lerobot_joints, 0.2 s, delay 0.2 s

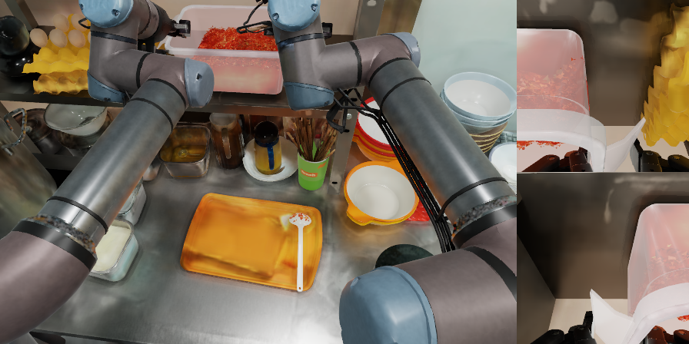R joints 106 -72 70 -135 -106 15, 737 -35 477, 76 -8 -65, 9 100 -1, 44. L joints 74 -77 79 -140 -82 -6, 769 263 473, 76 -7 -64, 9 100 0, 45. Camera -16 7 957, 60 6 -80, 4 -100 -5
{"right_j1.pos": 105.6, "right_j2.pos": -71.5, "right_j3.pos": 70.0, "right_j4.pos": -135.5, "right_j5.pos": -105.6, "right_j6.pos": 14.7, "right_grip.pos": 51, "left_j1.pos": 74.1, "left_j2.pos": -77.3, "left_j3.pos": 78.7, "left_j4.pos": -140.3, "left_j5.pos": -81.9, "left_j6.pos": -6.3, "left_grip.pos": 51}

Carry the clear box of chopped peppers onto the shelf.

{"right_j1.pos": 105.5, "right_j2.pos": -71.1, "right_j3.pos": 69.1, "right_j4.pos": -135.5, "right_j5.pos": -105.4, "right_j6.pos": 14.6, "right_grip.pos": 5, "left_j1.pos": 74.2, "left_j2.pos": -76.7, "left_j3.pos": 77.9, "left_j4.pos": -140.1, "left_j5.pos": -82.1, "left_j6.pos": -6.2, "left_grip.pos": 6}
